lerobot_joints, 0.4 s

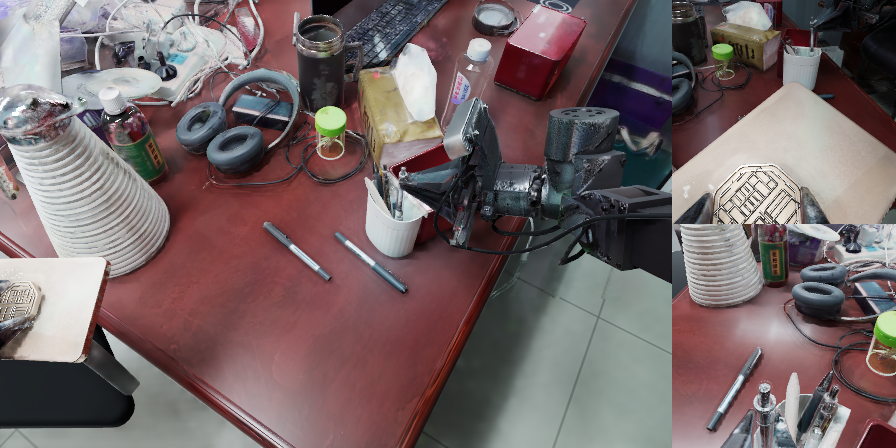R joints 9 103 64 6 -54 -23, 420 -88 155, 34 89 -32, 92 -38 -9, 9. L joints 40 65 52 -79 74 93, 229 280 221, 61 -74 -28, -77 -64 1, 41. Camera 70 -2 587, 56 1 -83, 1 -100 0
{"right_j1.pos": 9.0, "right_j2.pos": 103.3, "right_j3.pos": 64.2, "right_j4.pos": 6.3, "right_j5.pos": -53.9, "right_j6.pos": -22.8, "right_grip.pos": 10, "left_j1.pos": 40.1, "left_j2.pos": 65.2, "left_j3.pos": 52.1, "left_j4.pos": -78.7, "left_j5.pos": 73.7, "left_j6.pos": 92.6, "left_grip.pos": 46}

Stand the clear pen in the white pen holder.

{"right_j1.pos": 8.9, "right_j2.pos": 104.6, "right_j3.pos": 62.6, "right_j4.pos": 8.7, "right_j5.pos": -54.0, "right_j6.pos": -23.8, "right_grip.pos": 0, "left_j1.pos": 40.1, "left_j2.pos": 65.2, "left_j3.pos": 52.1, "left_j4.pos": -78.7, "left_j5.pos": 73.7, "left_j6.pos": 92.6, "left_grip.pos": 0}
